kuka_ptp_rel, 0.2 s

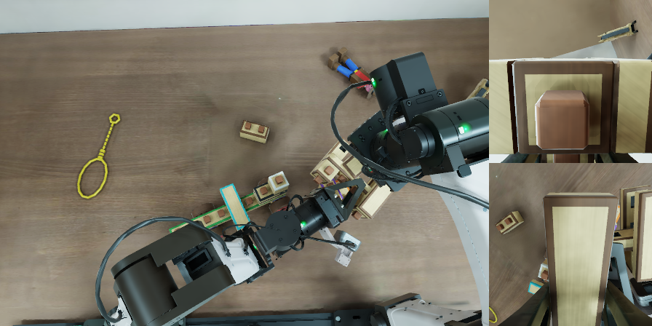R joints 15 82 98 -90 0 68, 261 -172 282, 25 8 -96, -75 -61 -24, 31. L joints -62 112 40 74 -2 105, 246 -182 171, 52 -85 4, 24 10 -97, 31. Camera 29 31 896, 35 -1 -94, -3 -100 0

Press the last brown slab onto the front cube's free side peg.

R: PTP_REL {A1 0.44, A2 -0.19, A3 -2.36, A4 2.24, A5 -0.28, A6 -0.53}
R: GRIP(0.0)
L: PTP_REL {A1 -0.12, A2 0.08, A3 -0.18, A4 -0.03, A5 -0.04, A6 -0.07}
L: GRIP(0.0)
